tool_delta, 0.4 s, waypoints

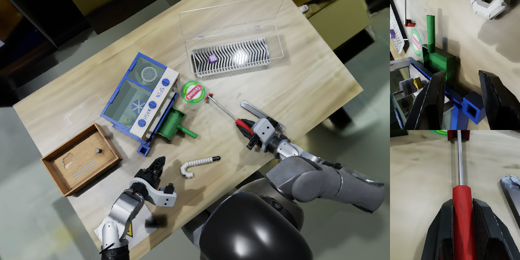R 139 823 149, -69 43 59, 65 1 76, 17. L -89 779 28, 40 66 63, -27 74 -61, 30. Camera 835, 0 99 16, 100 0 0

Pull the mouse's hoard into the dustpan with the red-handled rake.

R573456483519504491483 L500500500500500500502
